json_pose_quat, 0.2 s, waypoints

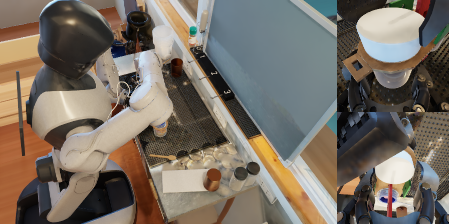R 326 50 109, 0 0 -100, 99 16 0, 61. L 331 47 43, 70 -70 -12, -71 -71 0, 63. Camera 106 -749 1082, 22 58 -78, 93 -36 0
{"right": {"position": [0.326, 0.050, 0.109], "rotation": [0.000, 0.650, 0.760, 0.002], "gripper": 0.061}, "left": {"position": [0.331, 0.047, 0.043], "rotation": [0.254, 0.693, -0.287, 0.611], "gripper": 0.063}}

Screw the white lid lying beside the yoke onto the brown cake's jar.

{"right": {"position": [0.324, 0.051, 0.109], "rotation": [0.002, 0.708, 0.707, -0.001], "gripper": 0.020}, "left": {"gripper": 0.023}}
